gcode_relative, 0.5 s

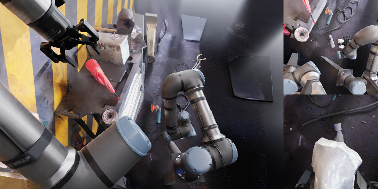R 341 -309 557, 1 0 -100, 38 -93 0, 69. L 241 163 1530, 11 -33 -94, 19 -92 34, 87. Camera -126 5 1850, 57 -2 -82, -6 -100 -2

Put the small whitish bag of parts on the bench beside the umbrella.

T1 G91 G1 X31.9 Y55.3 Z74.2 A0.0 B0.0 C0.0 S30.6
